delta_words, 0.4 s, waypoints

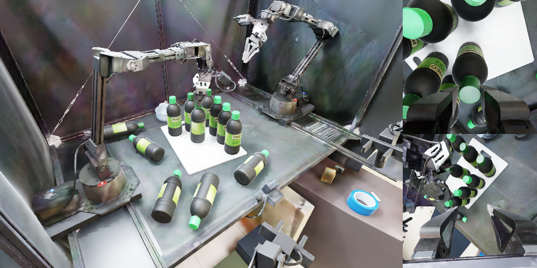R 182 258 885, -52 82 -25, 29 44 85, 56. L -10 401 771, -8 100 -3, 1 -3 -100, 28. Camera 604, 0 59 81, 100 0 0

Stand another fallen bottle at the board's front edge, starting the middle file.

R up 1 tipaway 0 open 1 L right 2 up 13 away 3 tipaway 1 tipright 1 close 28
